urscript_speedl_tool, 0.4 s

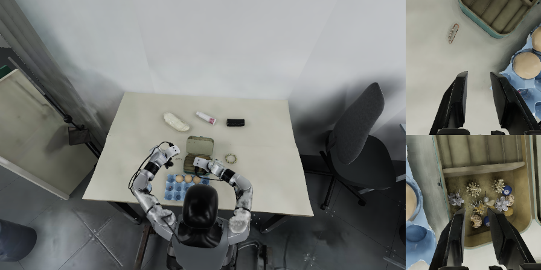R 22 1083 508, -35 88 32, 28 -23 93, 24. L -157 1025 512, 29 94 18, 52 0 -85, 26. Camera 1119, 1 83 56, 100 -1 0

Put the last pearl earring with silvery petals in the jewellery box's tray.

speedl(in_tool([-0.001, 0.018, -0.097, 0.07, -0.04, 0.06]), a=5) # right
rq_move(180) # right
speedl(in_tool([0.000, 0.000, 0.000, 0.00, 0.00, 0.00]), a=5) # left
rq_move(175) # left
